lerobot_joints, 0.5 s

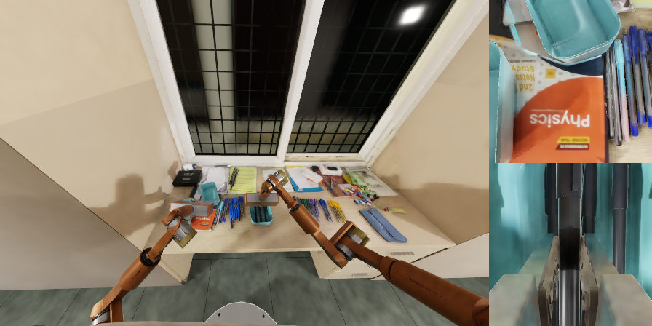R joints 149 -95 -112 -79 10 102 40, 610 -82 69, 35 2 -94, 4 -100 -1, 9. L joints 61 105 -56 -113 29 99 -39, 554 212 147, 67 0 -74, -3 -100 -3, 84. Base. Camera 161 -3 737, 78 1 -63, 2 -100 1
{"right_j1.pos": 149.1, "right_j2.pos": -95.2, "right_j3.pos": -111.8, "right_j4.pos": -79.1, "right_j5.pos": 9.5, "right_j6.pos": 102.2, "right_j7.pos": 39.6, "right_grip.pos": 10, "left_j1.pos": 60.8, "left_j2.pos": 105.4, "left_j3.pos": -55.6, "left_j4.pos": -112.7, "left_j5.pos": 28.6, "left_j6.pos": 98.8, "left_j7.pos": -38.5, "left_grip.pos": 100, "forward.pos": 0.0, "left.pos": 0.0, "turn_left.pos": 0.0}

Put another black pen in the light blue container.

{"right_j1.pos": 147.7, "right_j2.pos": -95.2, "right_j3.pos": -112.6, "right_j4.pos": -76.7, "right_j5.pos": 9.2, "right_j6.pos": 98.5, "right_j7.pos": 39.8, "right_grip.pos": 4, "left_j1.pos": 60.8, "left_j2.pos": 105.4, "left_j3.pos": -55.6, "left_j4.pos": -112.7, "left_j5.pos": 28.6, "left_j6.pos": 98.8, "left_j7.pos": -38.5, "left_grip.pos": 100, "forward.pos": 0.0, "left.pos": 0.0, "turn_left.pos": 0.0}
